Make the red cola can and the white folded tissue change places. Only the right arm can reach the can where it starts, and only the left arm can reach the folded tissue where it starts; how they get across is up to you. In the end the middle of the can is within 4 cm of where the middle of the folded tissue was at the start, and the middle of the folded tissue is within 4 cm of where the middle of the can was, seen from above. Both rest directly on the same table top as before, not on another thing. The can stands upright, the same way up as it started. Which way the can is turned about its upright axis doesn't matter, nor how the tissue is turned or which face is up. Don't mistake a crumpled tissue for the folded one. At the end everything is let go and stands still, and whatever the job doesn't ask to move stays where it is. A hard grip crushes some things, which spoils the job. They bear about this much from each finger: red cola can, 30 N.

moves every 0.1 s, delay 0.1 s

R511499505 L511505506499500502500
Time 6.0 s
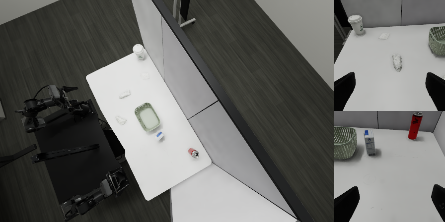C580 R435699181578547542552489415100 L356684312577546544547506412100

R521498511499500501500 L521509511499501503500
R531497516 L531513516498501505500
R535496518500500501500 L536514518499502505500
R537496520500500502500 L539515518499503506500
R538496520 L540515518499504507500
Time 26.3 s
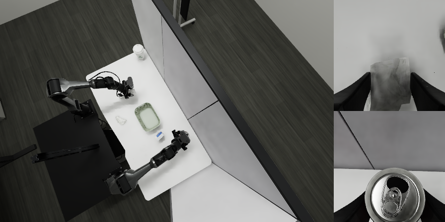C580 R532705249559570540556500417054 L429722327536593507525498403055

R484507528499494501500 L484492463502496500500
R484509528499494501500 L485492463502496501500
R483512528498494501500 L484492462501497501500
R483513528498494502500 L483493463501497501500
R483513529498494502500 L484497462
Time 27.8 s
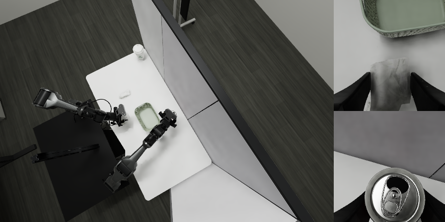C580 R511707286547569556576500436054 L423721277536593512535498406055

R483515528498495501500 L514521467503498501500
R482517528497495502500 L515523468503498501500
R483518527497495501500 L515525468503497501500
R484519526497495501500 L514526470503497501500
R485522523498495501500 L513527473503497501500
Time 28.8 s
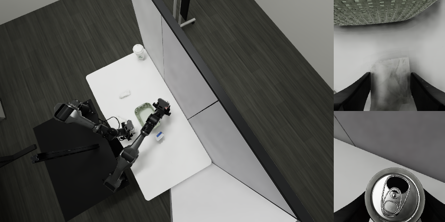C580 R500714304540569560584500445054 L433738255534593515544499410055

R497517505 L504515494503501500500
R497515504498499500500 L503512495503502500500
R498515502 L502511496503502500500
R500515502 L502512497502502500500
R500516501 L502513498502502500500
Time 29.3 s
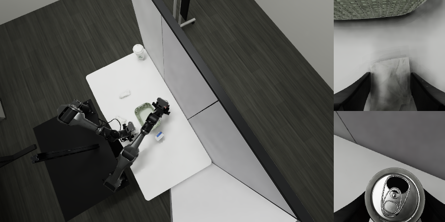C580 R499717305539569561584500446054 L433742253533593517545500411055

R500518501 L502513498502503500500
R500517501 L502510499502503500500
R500514500498500501531 L502507499502503500530
R500513500498500501531 L502505500503502499530
R501512500498500500520 L501505500503502499519
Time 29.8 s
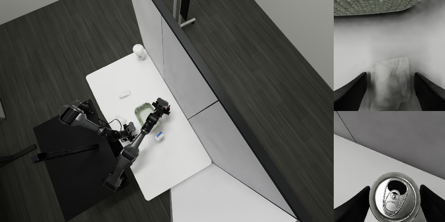C580 R499718306539570561584500446082 L433745253533593516545500411082

R501511500 L501504500502502500500
R500510500 L501504499502503500500
R500508500 L501504499502503500500
R501505500 L500502499
R500504500
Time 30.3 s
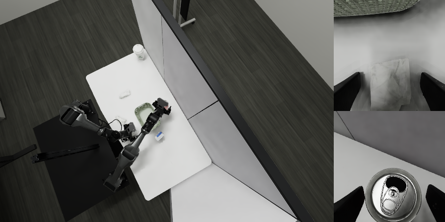C580 R499721306538571559584499446085 L434745253534592517544501410084

hold
hold
hold
hold
hold
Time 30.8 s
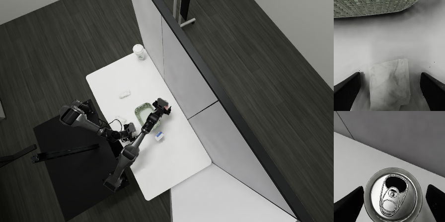C580 R499721306539571559584499446085 L434745253534592517543501410084

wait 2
R500498500
R500498500
R495490491 L499489504500499500500
R490483483 L499477508
R486477475 L498468516
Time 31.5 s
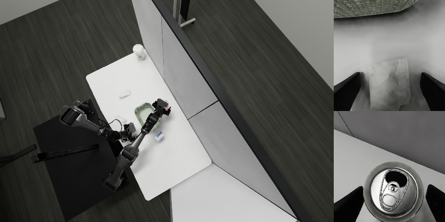C580 R497721303538572558584499446085 L434744253535592517542501409084

R485472471502501499500 L498461524501499498500
R483476467501505500500 L497462532501498497500
R483481464499508501500 L496465538502498496500
R483485465498510502500 L497468539502498496500
R483490463498511502500 L498469540502499496500
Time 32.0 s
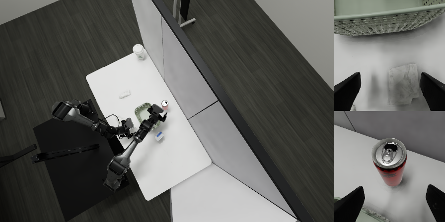C580 R489713289541573555581499441085 L433732263538591518542501409084

R483494462498512502500 L499470541502500495500
R484497462498512502500 L498471541502500495500
R484499462498513503500 L501472541502500494500
R483500461497514503500 L504472540502500493500
R482501461497514503500 L505473539502500493500
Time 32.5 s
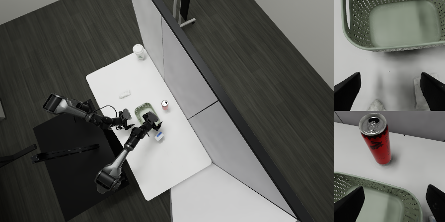C580 R482712274547576545569500428085 L432722278542588521541502409084

R480503460496514504500 L509473539502501493500
R479503459496515504500 L514474539502501493500
R478503460496515504500 L516475537502502493500
R474503464496513504500 L523477533502503493505
R470502468495512505500 L531478528501504492505
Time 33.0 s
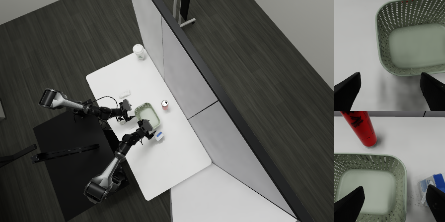C580 R472712259550580533555500417085 L437716293548585523538504408086

R468502471495511505500 L535479524500504492500
R465506476495509505500 L538484519500506493500
R463510480496508505500 L541488516500507493500
R463513483496506504500 L541488513500507493500
R463515486496505504500 L542487511500508493500
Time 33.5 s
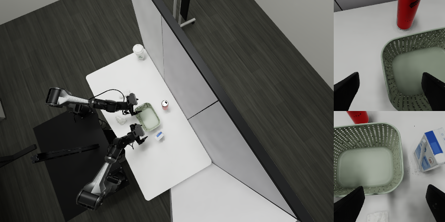C580 R456714251547585525547500412085 L452711301557580519528503404089

R463516488496505504500 L543486509499508493500
R464517490496504504500 L543486508499508493500
R465518491496503503500 L543485507499508493500
R466519491496503503500 L542485506499508493500
R478514492496502502500 L529487505499505494500
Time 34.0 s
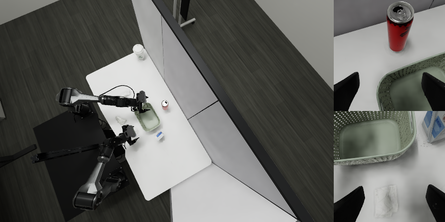C580 R440721250542588523545502411085 L470709303564576512515502401089

R482515493496502501500 L525487504499504495500
R483516493495501501500 L524488504498503496500
R482518493495501501500 L524487504498503496500
R488516493495501501500 L517489504498502497500
R493516494495502501500 L513490504498502498500
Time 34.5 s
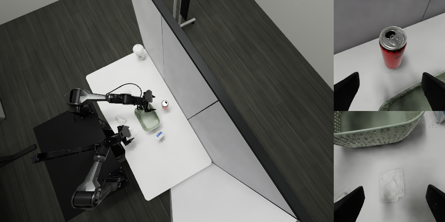C580 R432725249540589522545502411085 L480707304568573507508502400089

R496515495496502500500 L512490504
R496515495496502500500 L511490504498501498500
R496515495496502500500 L510490504
R497514497497501500500 L509491504498500498500
R498513497497501500500 L509491504
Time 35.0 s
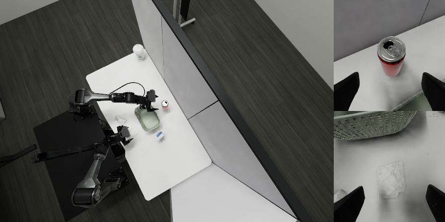C580 R429729248540590519543501410085 L484707304569572505505502400089

R498513497497501500500 L508491504498500498500
R498511497497501500500 L506490504
R500509497 L504491504
R501507497 L502491504
R502506496497500499500 L501491504
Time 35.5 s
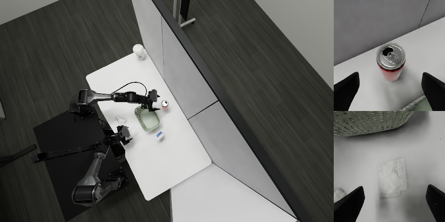C580 R428731249539590519542501409085 L487707304569572504503502400089

R502505496497500499500 L500491503
R502505496497500499500 L500491503
R501504497 L500492503
R501503497 L500493502
R501501498 L500494501
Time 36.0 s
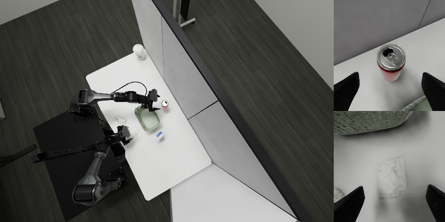C580 R428732248539590518543499409085 L487706304570572503504500400089

L500496501
L500496500
L500496499
L500497499
hold
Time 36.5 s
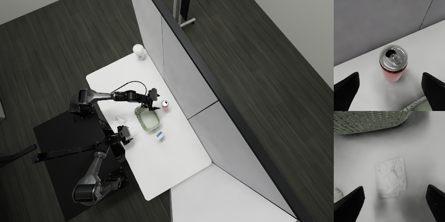C580 R428732248539590518543499410085 L487705305570571503505500400089

hold
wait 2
R501509504500499500500 L507510497500501498500
R502518507500497500500 L514519495500501497500
R504527509501496500500 L521527496501501495500
R505531509502496501500 L525536496500500495500
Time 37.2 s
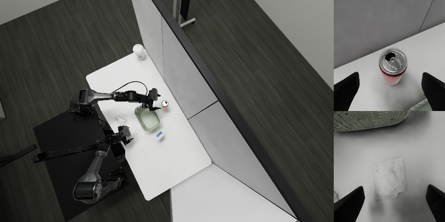C580 R429737249540590517545496411085 L490707304572569503504500400089

R506529508502498501500 L525536498500500496500
R506525507 L524532499501500497500
R505519507 L520525500
R505515506 L516519500
R503509504502502501495 L510513500500500499495
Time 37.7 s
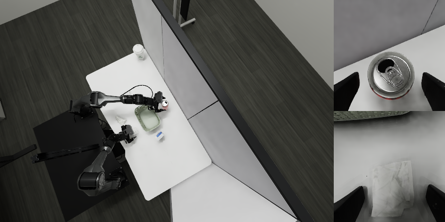C580 R431746251540590519548497412085 L498718304575566503504500400089

R501506502501502501495 L504510500500500500495
R500506500500501501492 L501508500500500501492
R501506499499501501492 L501507500501500501492
R501506498499501501492 L501508500501500501492
R501506498499501501492 L500509500501500501492
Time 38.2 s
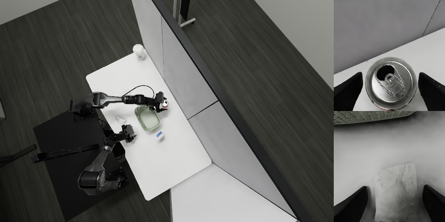C580 R431746252540590520547499412073 L500719304576565503504500400076

R500505498499501501492 L499508499500500501492
R500505498499501501492 L499506500500500501492
R500505498499500501492 L500504500500500500492
R499505498499500501492 L500502500500500500492
R499504497499500501492 L500501500500500500492
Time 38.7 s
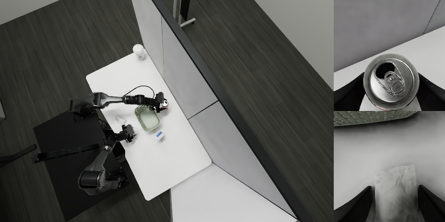C580 R432746252540589520547499412059 L499721304575566503504500400062

R499505497499500501492 L500500500500500500492
R499505497499500501492 L500500500500500500492
R499505497499500501492 L500500500500500500492
R499505496499500501495 L500500499500500500492
R499505497499500501495 L500500500500500500495
